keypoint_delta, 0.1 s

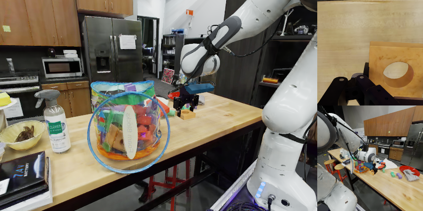R 143 340 803, -1 100 -1, -88 -1 -48, 74. Camera 436, 1 34 94, 100 -2 0

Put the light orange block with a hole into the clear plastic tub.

R482424492486500491515501515
